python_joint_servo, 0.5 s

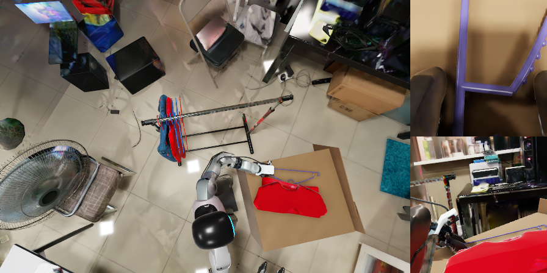R joints 17 -63 0 22 93 -18 87, 224 -274 228, 60 76 26, 80 -58 -14, 72. L joints -40 45 -57 22 -66 21 10, 390 132 5, 72 -25 -65, -32 -95 2, 50. Camera 18 209 1222, 4 18 -98, 97 -23 0
right.servo_j([0.302, -1.096, 0.000, 0.383, 1.618, -0.306, 1.518])
right.gripper.move(0.072)
left.servo_j([-0.701, 0.780, -0.990, 0.379, -1.156, 0.367, 0.174])
left.gripper.move(0.050)

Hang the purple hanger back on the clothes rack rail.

left.servo_j([-0.708, 0.752, -1.007, 0.435, -1.137, 0.348, 0.149])
